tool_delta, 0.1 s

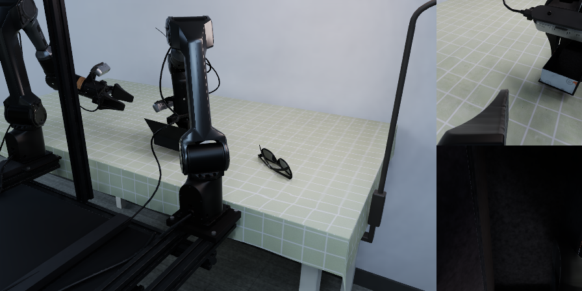R -93 427 1073, 9 99 -7, 58 0 82, 3. L -294 340 1155, 93 35 -8, -8 -1 -100, 85. Camera 462, 0 39 92, 100 0 0

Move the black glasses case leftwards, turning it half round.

R501500507499501500497 L500500500500500500501
